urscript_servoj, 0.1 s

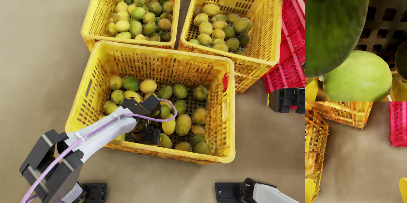R joints -13 77 97 -84 -5 -12, 269 -356 304, 45 -2 -89, 1 -100 2, 93. L joints -43 106 70 -60 18 -40, 183 66 44, -29 -15 -94, -2 -99 17, 79. Camera 85 36 753, 36 -1 -93, 0 -100 0
servoj([-0.2220, 1.3383, 1.6982, -1.4684, -0.0878, -0.2134]) # right
rq_move(0) # right
servoj([-0.7535, 1.8552, 1.2202, -1.0460, 0.3182, -0.6915]) # left
rq_move(38) # left

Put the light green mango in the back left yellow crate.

servoj([-0.7522, 1.8638, 1.2158, -1.0086, 0.3057, -0.6910]) # left
rq_move(51) # left
